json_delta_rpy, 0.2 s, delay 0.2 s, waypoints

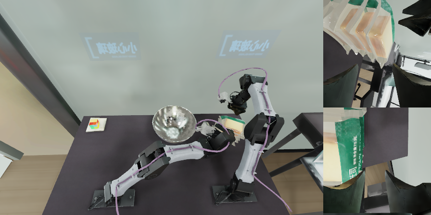R 413 -413 189, 12 12 -98, 96 -26 9, 38. L 259 -311 173, 75 -54 -39, 23 -34 91, 65. Camera -127 66 863, 66 -2 -75, -3 -100 0

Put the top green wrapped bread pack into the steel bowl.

{"right": {"rotation": {"roll": -0.5, "pitch": 0.1, "yaw": 0.1}, "grip": 0.33}, "left": {"position": {"x": -3.8, "y": -18.2, "z": 4.3}, "rotation": {"roll": -10.9, "pitch": 2.7, "yaw": 4.9}, "grip": 0.72}}
